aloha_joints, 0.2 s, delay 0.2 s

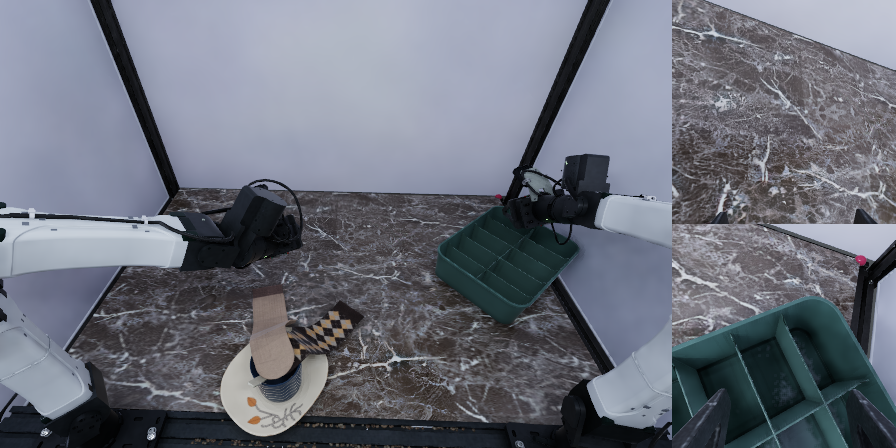R joints -6 90 62 -10 -11 -22, 453 -429 172, 79 9 -61, 24 -96 17, 62. L joints -53 89 60 -10 -29 -49, 335 120 174, 80 -22 -56, 3 -92 39, 66. Camera -171 -2 642, 76 2 -65, 3 -100 1
[-0.917, 1.557, 1.041, -0.178, -0.508, -0.858, 0.70, -0.100, 1.569, 1.080, -0.173, -0.197, -0.382, 0.65]

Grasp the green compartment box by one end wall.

[-1.024, 1.709, 1.248, -0.320, -0.526, -1.027, 0.70, -0.146, 1.696, 1.294, -0.388, -0.261, -0.547, 0.65]
